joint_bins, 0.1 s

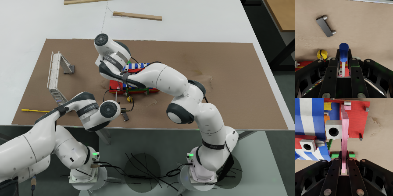R joints 48 37 5 -62 -17 105 -131, 511 184 194, 26 -3 -96, -11 99 -6, 9. L joints -46 -52 -13 -169 13 127 116, 232 173 134, 37 8 -93, -7 100 6, 16. Camera -189 -7 1126, 46 -1 -89, 0 -100 2

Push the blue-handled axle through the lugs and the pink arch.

128 128 128 128 128 128 128 1 128 130 129 127 129 131 127 0
